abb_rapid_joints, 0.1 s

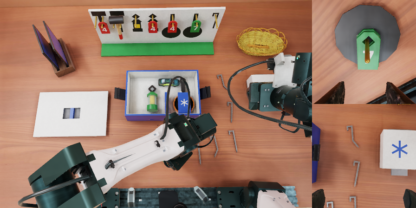R joints -3 65 62 -56 -2 -4, 279 -259 216, 50 2 -87, 3 -100 0, 81. L joints -62 102 67 -61 2 -18, 131 -3 74, -8 7 -99, -69 -73 0, 44. Camera 56 26 795, 32 1 -95, -1 -100 -1
T_ROB_R: MoveAbsJ [-3.1,65.3,61.5,-56.3,-2.3,-4.5], vmax, fine, tool0;
T_ROB_R: g_MoveTo 80.7;
T_ROB_L: MoveAbsJ [-62.3,101.7,66.9,-61.3,1.8,-18.1], vmax, fine, tool0;
T_ROB_L: g_MoveTo 43.6;

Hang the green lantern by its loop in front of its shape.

T_ROB_R: g_MoveTo 80.3;
T_ROB_L: MoveAbsJ [-55.3,97.9,71.3,-64.7,1.8,-20.0], vmax, fine, tool0;
T_ROB_L: g_MoveTo 43.5;
